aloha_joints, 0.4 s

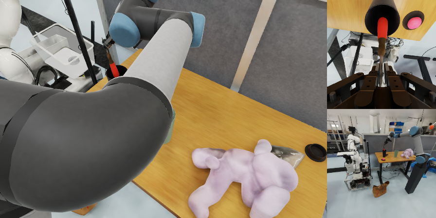R joints -159 -59 72 -111 -52 103, 578 526 298, -12 61 -78, -98 -19 0, 8. Camera 164 -8 760, 49 35 -80, 57 -82 -1
[-2.778, -1.027, 1.261, -1.944, -0.908, 1.795, 0.09]

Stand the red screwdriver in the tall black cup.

[-2.779, -1.008, 1.311, -2.011, -0.907, 1.794, 0.00]
